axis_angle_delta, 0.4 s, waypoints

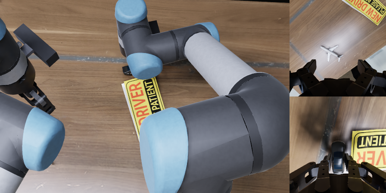R 549 42 36, -1 0 -100, -97 -24 1, 27. L 329 248 307, 2 -2 -100, -66 -75 0, 85. Camera 37 2 1025, 38 1 -92, 1 -100 0

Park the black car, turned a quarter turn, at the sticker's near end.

right position: -0.6 -0.2 3.7; rotation: 0.26 -0.96 -0.09 0.5; gripper: 0.0
left position: 0.0 0.0 0.0
